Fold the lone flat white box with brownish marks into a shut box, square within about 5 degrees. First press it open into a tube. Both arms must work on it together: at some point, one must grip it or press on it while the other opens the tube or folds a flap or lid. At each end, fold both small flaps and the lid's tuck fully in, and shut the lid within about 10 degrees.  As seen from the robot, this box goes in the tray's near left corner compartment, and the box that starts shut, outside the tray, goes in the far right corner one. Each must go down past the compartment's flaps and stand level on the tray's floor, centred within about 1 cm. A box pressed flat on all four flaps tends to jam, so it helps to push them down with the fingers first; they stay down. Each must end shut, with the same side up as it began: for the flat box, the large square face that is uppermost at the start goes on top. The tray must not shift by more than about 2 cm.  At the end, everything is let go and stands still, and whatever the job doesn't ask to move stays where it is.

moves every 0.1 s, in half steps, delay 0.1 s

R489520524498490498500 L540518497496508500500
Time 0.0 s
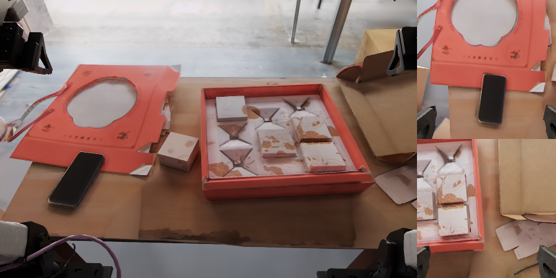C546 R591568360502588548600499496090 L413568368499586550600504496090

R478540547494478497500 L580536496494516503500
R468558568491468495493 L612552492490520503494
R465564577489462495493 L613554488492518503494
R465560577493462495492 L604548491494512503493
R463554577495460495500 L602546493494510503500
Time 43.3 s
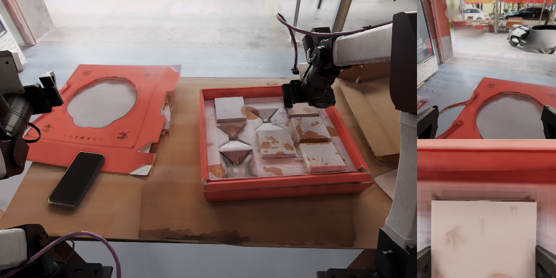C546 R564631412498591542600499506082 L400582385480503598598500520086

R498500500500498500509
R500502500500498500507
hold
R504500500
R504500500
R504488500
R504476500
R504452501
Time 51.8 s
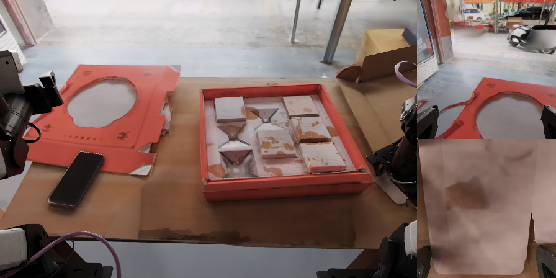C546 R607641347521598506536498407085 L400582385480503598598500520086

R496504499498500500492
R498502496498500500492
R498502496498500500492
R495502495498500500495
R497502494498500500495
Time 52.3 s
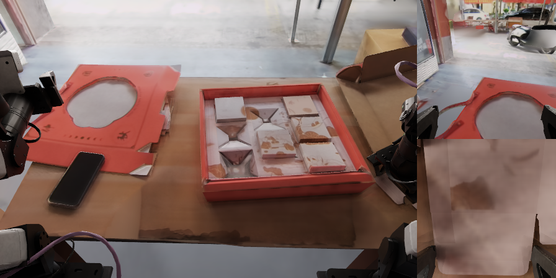C546 R607641348520598507537499407080 L400582385480503598598500520086

R497502494498500500506
R497502494
R497502494
R497502494
R497502494
R497502494
R497502494
R497502494
R497502494
R497502494
R497502494
R497502494
R497502494
R497494494
R497484494
R498482496
R498480498
R496480499498502500500
R496482502498506498500
R487482510500518500500
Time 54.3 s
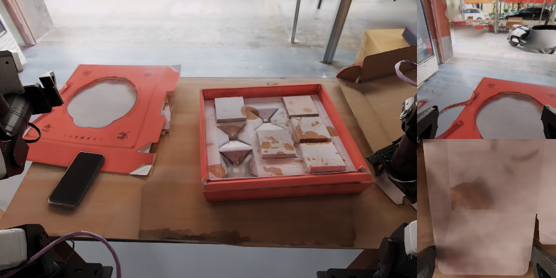C546 R606641347519598506537498407080 L400582385480503598598500520086

R480484519500532500500
R475484525500542502500
R473484529500546502500
R475484527500550502500
R475486525500552502500
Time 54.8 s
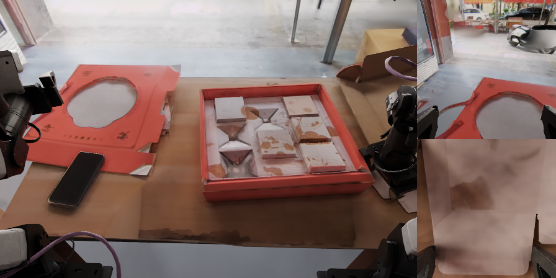C546 R601640352516599500518497402080 L400582385480503598598500520086

R477486523500548502500
R476486519500544502500
R482486514500536502500
R485486508500530502500
R488492503500522500500
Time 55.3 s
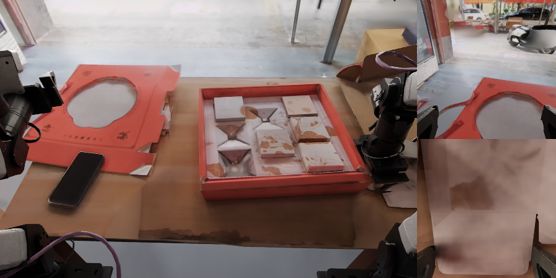C546 R597640356515599498497498400080 L400582385480503598598500520086

R492496499498514500500
R494500497498510500500
R495502495498508500500
R495500495498508498500
R495498495498508498500
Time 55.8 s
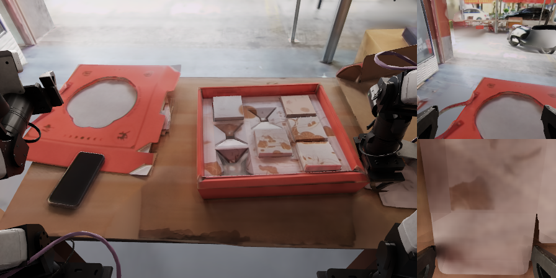C546 R596640357514599497493498400080 L400582385480503598598500520086

R495498495498508498514
R497498494498506498509
R497498494498504498506
R500496496
R500496496
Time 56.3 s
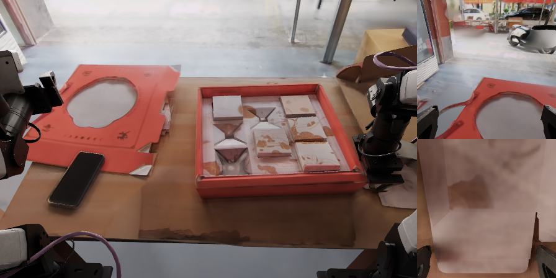C546 R596641357514599497491498400088 L400582385480503598598500520086

R500496496
R502476498
R502454498
R523424475
R546398452
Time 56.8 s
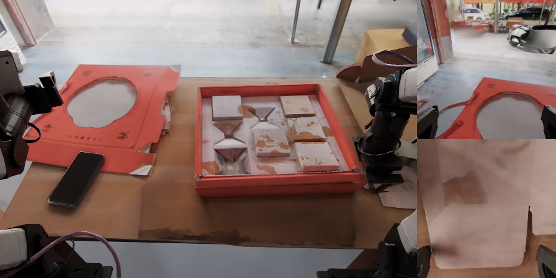C546 R595638355514599494490496401088 L400582385480503598598500520086

R570410443504498503500
R584436445501496508500
R581462456497490512500
R553478473497486510500
R554480483501484510500
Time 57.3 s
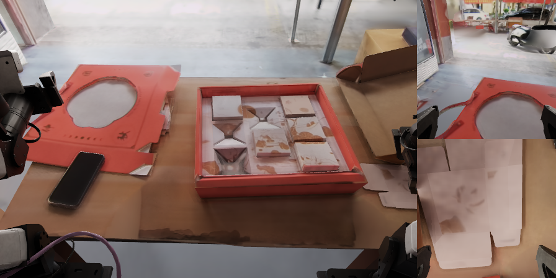C546 R611626346510599496483497402088 L400582385480503598598500520086

R563486486501484510500
R577488485503486512500
R565488488503486508500
R552494496503484508500
R544496501503484506500
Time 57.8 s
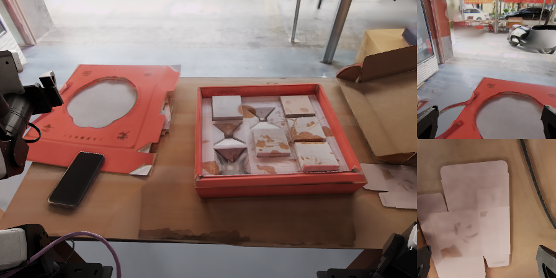C546 R622624343504600496485497401088 L400582385480503598598500520086

R546500500503488506500
R544498499504490503500
R536496500504490503500
R526494501504490501500
R524496501504492501500
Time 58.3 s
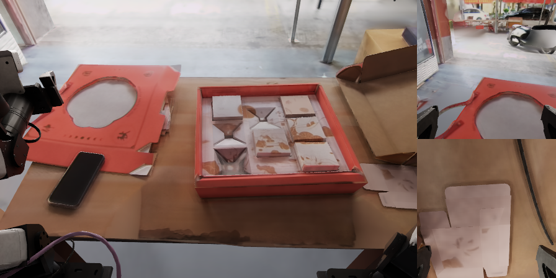C546 R629626342500600496487496401088 L400582385480503598598500520086

R522496501504492501500
R526496501504494501500
R528496501504494500500
R530496500502494500500
R522494501502494500500
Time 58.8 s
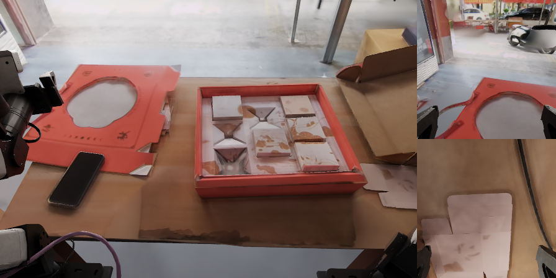C546 R631626342499600497489496401089 L400582385480503598598500520086

R518494502504494500500
R512492499504494500500
R512492499
R512492499
R510492499
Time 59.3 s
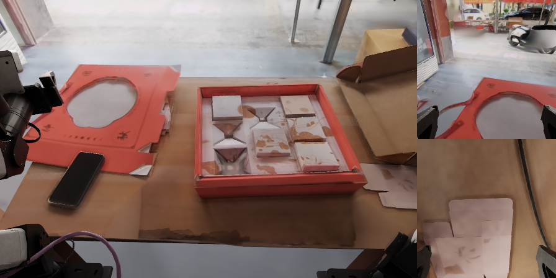C546 R632626342499600497490497401089 L400582385480503598598500520086

R510494501
R506494501
R504496503
hold
hold
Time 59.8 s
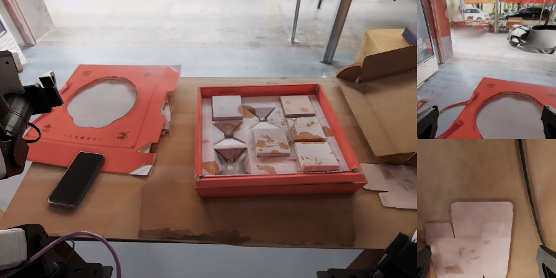C546 R634626343499600498492498400089 L400582385480503598598500520086

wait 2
R502518498500498500500
R503538496500494500500
R503556496
R499568494
R498562498
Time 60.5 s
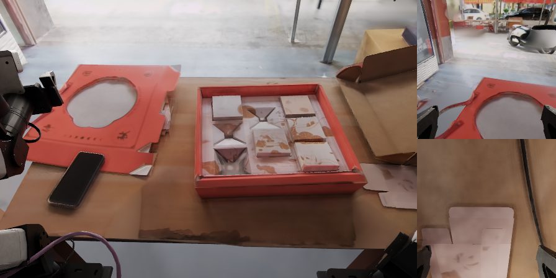C546 R634631342498600497494497400089 L400582385480503598598500520086

R502548504
R503540510
R503534510
R499532508
R499528504
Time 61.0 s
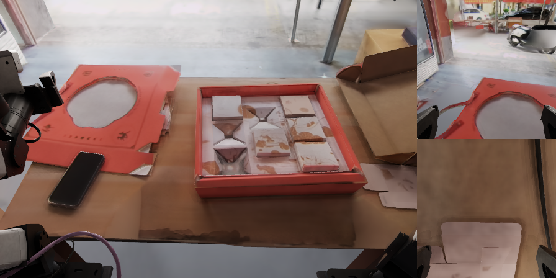C546 R635636343499600498494498400089 L400582385480503598598500520086

R494526501
R492524499
R492524497
R492526497
R492526497
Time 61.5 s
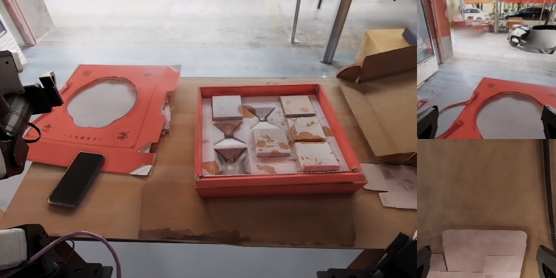C546 R636638343500600499494499400089 L400582385480503598598500520086

R492526497
R492526497
R492522497
R490520497
R490518497
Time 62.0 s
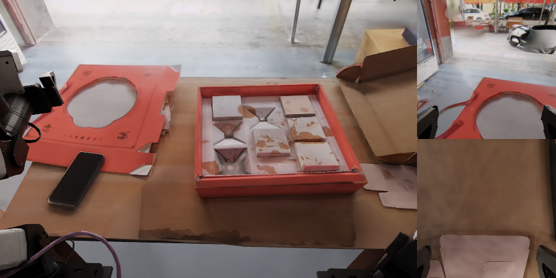C546 R636639343500600499494499400089 L400582385480503598598500520086

R492516497
R489516495
R489516495
R492514497
R494508501
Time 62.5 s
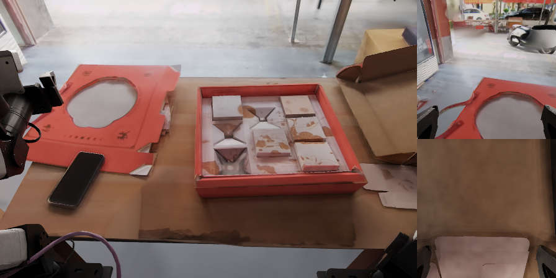C546 R635641342499600498494498400089 L400582385480503598598500520086

R498504502
hold
hold
R498502502500500500495
R498502502500500500495
R498500500500500500492
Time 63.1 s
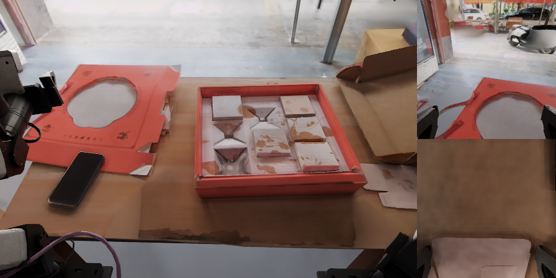C546 R635641343499600498494498400084 L400582385480503598598500520086

R500500498498502500492
R500500498498500500492
R500500498500500500492
R500500498500500500495
R500500498500500500495
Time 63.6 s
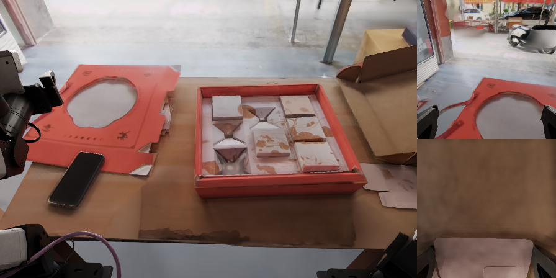C546 R635641343499600498494498400080 L400582385480503598598500520086

R500500498498500500506
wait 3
R500490496
R499480494
R498458484
R497438472
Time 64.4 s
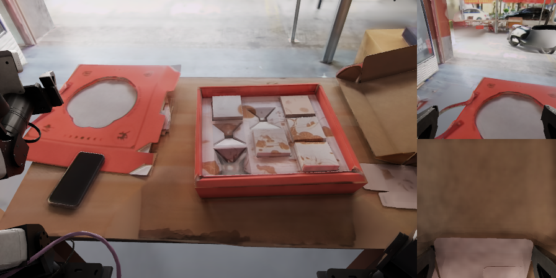C546 R634641343499600498494498400080 L400582385480503598598500520086

R499398462
R507368461
R510346467503500496500
R505342471
R494344470
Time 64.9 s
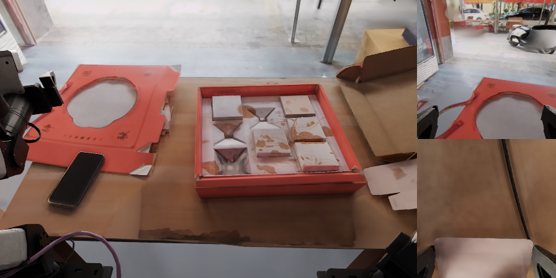C546 R636621338500600499491499400080 L400582385480503598598500520086

R488346467496496502500
R461368479498480498500
R437390492499466490500
R417410498500456486500
R417414510502450482500
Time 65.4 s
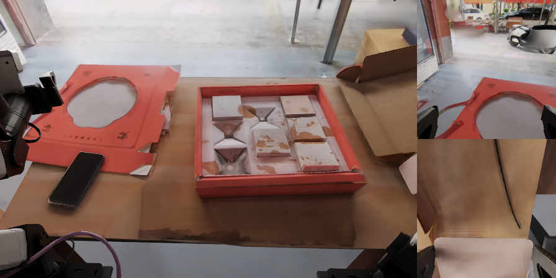C546 R629599338503600500504500400080 L400582385480503598598500520086

R427416513504450479500
R435416514503452475500
R440416518507452473500
R440418518507452473500
R438426520509452475500
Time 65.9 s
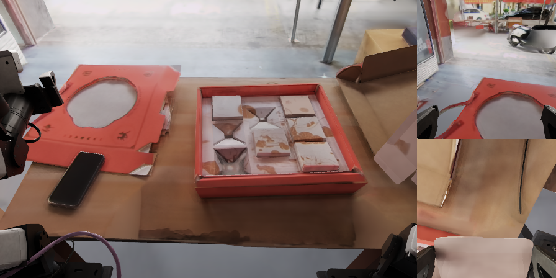C546 R613587344514599505537500407080 L400582385480503598598500520086

R439432526509452479500
R437442530512452482500
R438448534512452484500
R436454538514450486500
R435456542517450488500
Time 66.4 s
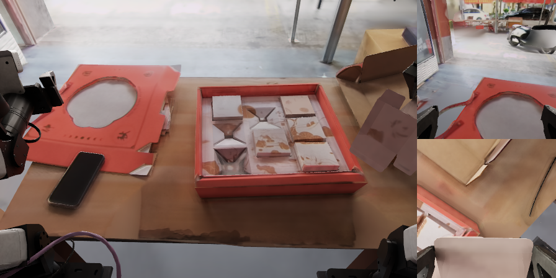C546 R598581352517598513566499425081 L400582385480503598598500520086

R435458546517450490500
R434460552519450490500
R434462556519450490500 L538504495502520502500
R433464563519450492500 L573508489502538502500
R433464565519448492500 L605512485502552504500
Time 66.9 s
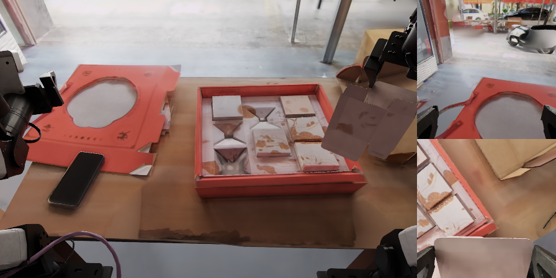C546 R582578359514596522587499451081 L402583384484503599599500516086

R434462567521448491500 L623508481504562503500
R427462565521448493500 L633508482505566505500
R423462564523448493500 L633510480505568505500
R417464559524446495500 L634510477505568505500
R410466555522446497500 L632508474505568505500
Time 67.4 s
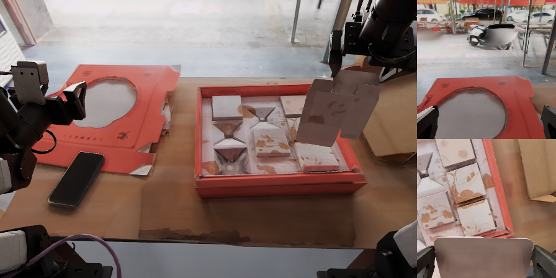C546 R567576369508595531598498482081 L424585382521502598598500479086

R403468550522446501500 L632512474505568505500
R395470549523446503500 L630514472505566505500
R386472540521444507500 L629516470505566505500
R378472539521444509500 L627512468507566505500
R374472538521444509500 L623506469509566505500
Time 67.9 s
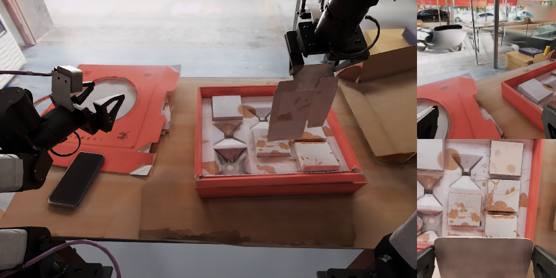C546 R547576375497593536599498516081 L448589378558503582582501442086

R371472536522444511500 L621500469511566505500
R371472534522444511500 L619490471515564504500
R371472534522444511500 L619488471514564502500
R381470531520448512500 L607492471512558503500
R393470529520454512500 L593494472510554503500
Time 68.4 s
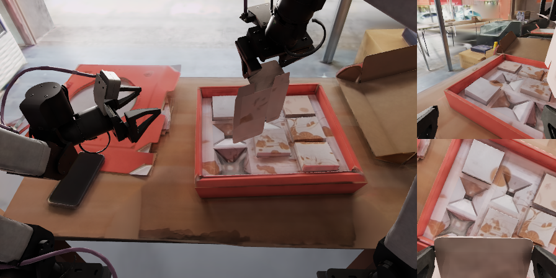C546 R523578379483592536588498548081 L471592374585503553553502415086

R416468524518464512500 L571494475510542503500
R436466520516470512500 L556496479508534501500
R458466517514480512500 L536498483506522501500
R474466515513486510500 L521498487504514501500
R481468512511490511500 L513496490504508501500
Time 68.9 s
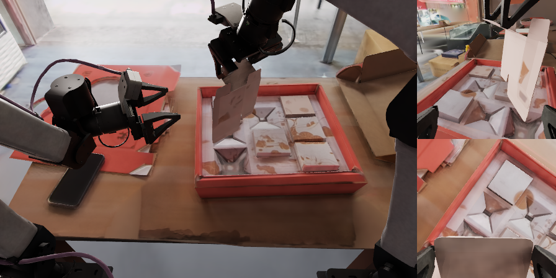C546 R513578381476591535580498560081 L480592372593502537537505407086

R483468512511492511500 L509498493504506500500
R483468512511494511500 L509498493502506500500
R483468512511494511500 L509498493502506500500
R487470512511496509500 L507500495
R491478507509498507500 L506500497
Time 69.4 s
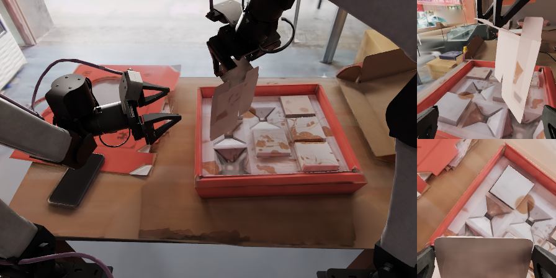C546 R512576382472589537578499562081 L481591371594501535535506407086

R496486502
R500492500
R502494498
R503494496
R503496496
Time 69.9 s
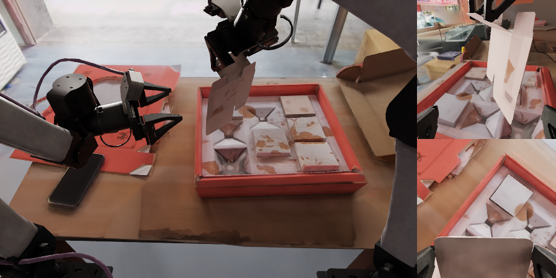C546 R511575383470587539578499563081 L481591371594501535534506406086

R503496496
R503496496
R503498496
hold
R502506498
R500506500
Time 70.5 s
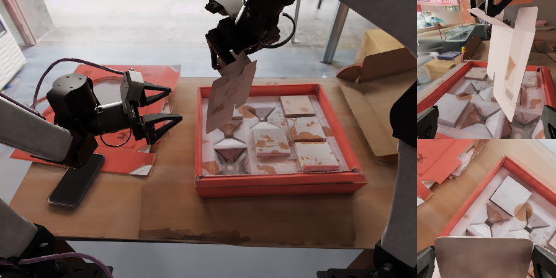C546 R511574383470587539578499563081 L481591371594501535534506406086

R500504500
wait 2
L512500497504488501500
L525500493506474503500
L533502490509462505500
L525500493511452507500
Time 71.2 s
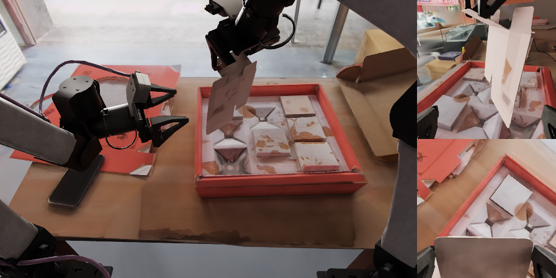C546 R511574382470587539578499563081 L487592367593502538537509408086

L519498508511444507500
L514502518511440507500
L519506536507450505500
L518508548504460503500
L528504565502470502500
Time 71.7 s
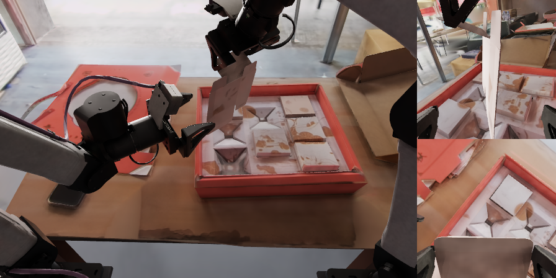C546 R511574382470587539578499563081 L497593366583503556555516418086

L539492572504478500500
L550484566506486497500
L554488562504490498500
L538498544502492498500
L524502529500492500500
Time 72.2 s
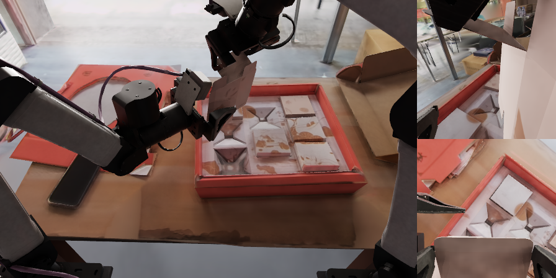C546 R511574382470587539578498563081 L508592379579502562561517422086

L513504510500494500500
R496502499 L517504504500494500500
R494502497 L520508500498494500500
R491502495 L522510497498492500500
R491502495 L518510500498490500500
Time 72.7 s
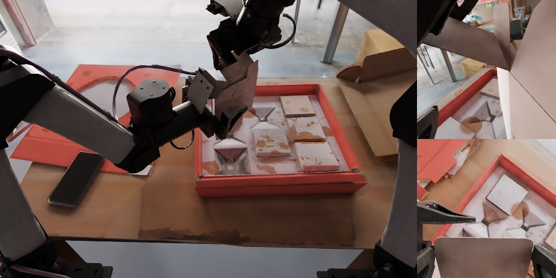C546 R512574383472587540579497562081 L514592377580501561560518422086

R494502497 L516512502498490500500
R496502497 L517510508498490500500
R496502499 L521506509500490500500
L522506513500490500500
L520508516498490500500
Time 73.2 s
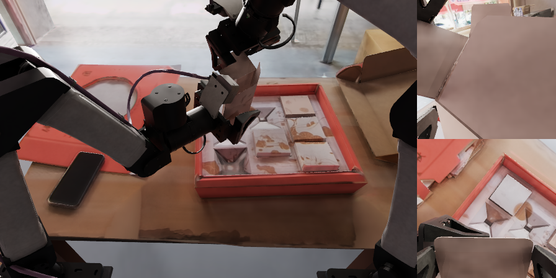C546 R511574382470587539578499563081 L520593375579502561560518422086

L516508518498492500484
R504500503 L515508520498492500484
R504500503 L511508521498492500483
R504500503 L506506519498494500491
R504500503 L502508516498494500491
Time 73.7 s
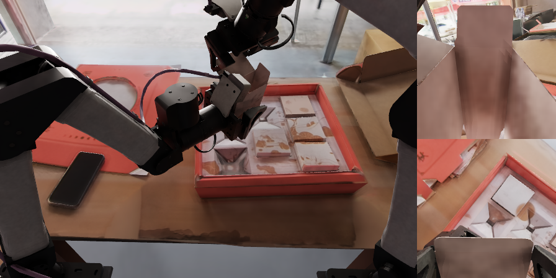C546 R511575382470587539578499563081 L524593378578501562561518423063

R502498504 L501506512498496500495
L501506510
R498498502 L499506508
R498498502 L495506505
L490506499
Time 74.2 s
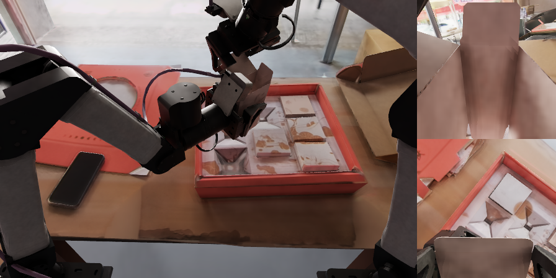C546 R511575382471588539578498563081 L524593378578501563562518423059

R498498502 L481504492
L474504487
L467500480
L465486478
R502498504 L465474478
R504500503 L468472482503496496500
R504500503 L472476483
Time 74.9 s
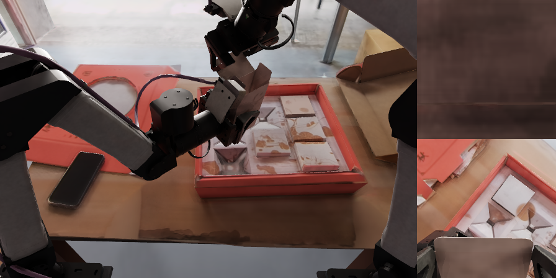C546 R510575382469587538577500563081 L520595375578504563561518423059

R504500503 L474480485501496496495
R504500501 L474482485501496496494
R504500501 L474482485
L476482489
L481482492
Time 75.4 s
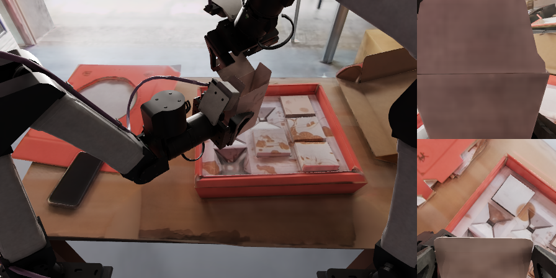C546 R510574382469587538577500563081 L517595372578504563561518423054

L483484496
L485484496
L485484496
L486484498
L486484498
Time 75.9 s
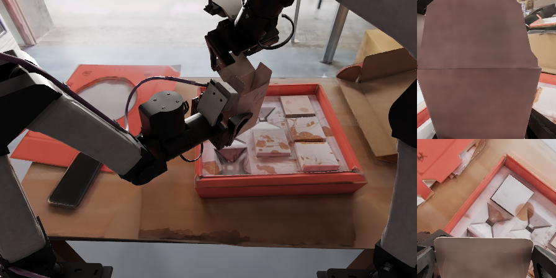C546 R511574382470587539578499563081 L517595372577505563562518423054

L490484499
L494486501
L496494500
hold
hold
